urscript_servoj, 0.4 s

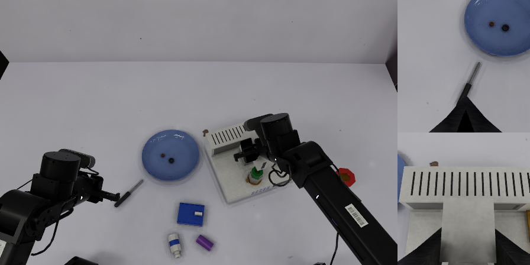R joints 25 81 75 -44 3 4, 349 -147 180, 60 23 -76, 36 -93 -1, 40. L joints -16 54 71 -72 -1 -1, 209 248 221, 56 -14 -82, -25 -97 0, 2. Camera -45 -5 877, 52 2 -85, 2 -100 -1
servoj([0.4387, 1.4171, 1.3148, -0.7674, 0.0600, 0.0657]) # right
rq_move(138) # right
servoj([-0.2758, 0.9404, 1.2371, -1.2570, -0.0167, -0.0126]) # left
rq_move(250) # left

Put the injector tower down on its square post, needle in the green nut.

servoj([0.4384, 1.4117, 1.2180, -0.6789, 0.0606, 0.0656]) # right
rq_move(175) # right
rq_move(251) # left
